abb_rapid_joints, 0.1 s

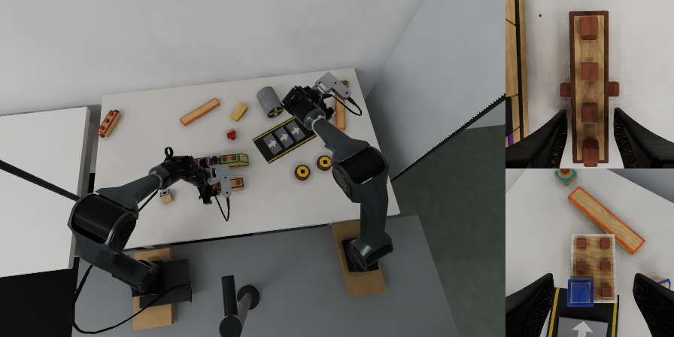R joints 20 120 -94 -32 68 88, 467 -259 103, 27 -43 -86, -84 -54 0, 81. L joints -33 100 -50 -24 34 76, 253 111 27, 3 -27 -96, -100 -5 -1, 49. Camera -46 -5 908, 37 -2 -93, -9 -100 -2
T_ROB_R: MoveAbsJ [19.9,120.0,-93.6,-32.5,67.9,88.0], vmax, fine, tool0;
T_ROB_R: g_MoveTo 80.8;
T_ROB_L: MoveAbsJ [-33.0,99.8,-49.9,-24.4,34.1,76.2], vmax, fine, tool0;
T_ROB_L: g_MoveTo 48.6;

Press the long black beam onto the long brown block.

T_ROB_R: g_MoveTo 81.0;
T_ROB_L: MoveAbsJ [-32.0,95.9,-52.5,-21.2,40.4,73.0], vmax, fine, tool0;
T_ROB_L: g_MoveTo 48.8;
